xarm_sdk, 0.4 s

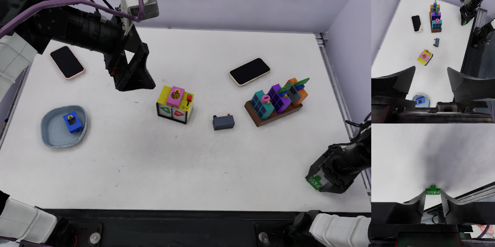R 152 -402 13, 1 -2 -100, -76 -65 1, 45. L 326 78 305, 21 -79 -58, -96 -29 5, 95. Camera -2 8 698, 44 -3 -90, 0 -100 3
right.set_servo_cartesian([151.8, -401.6, 12.9, 179.7, -1.1, -49.4])
right.set_gripper_position(404)
left.set_servo_cartesian([325.9, 77.9, 305.4, 174.6, -54.7, -68.8])
left.set_gripper_position(848)

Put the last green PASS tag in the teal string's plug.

right.set_servo_cartesian([151.9, -401.0, 14.8, 179.9, -0.3, -49.5])
right.set_gripper_position(0)
left.set_servo_cartesian([325.6, 78.0, 305.2, 174.5, -54.6, -68.7])
